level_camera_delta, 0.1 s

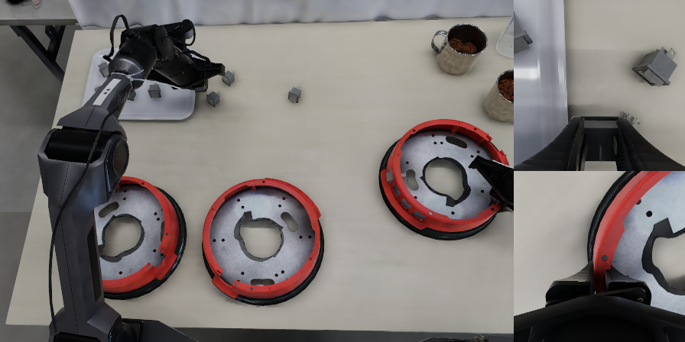R 394 797 257, 0 100 -3, -74 2 67, 9. L -178 798 544, 21 94 27, 98 -19 -8, 22. Camera 853, -6 92 39, 100 7 0

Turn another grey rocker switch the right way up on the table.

R499506502500502500491 L544485497501494500494
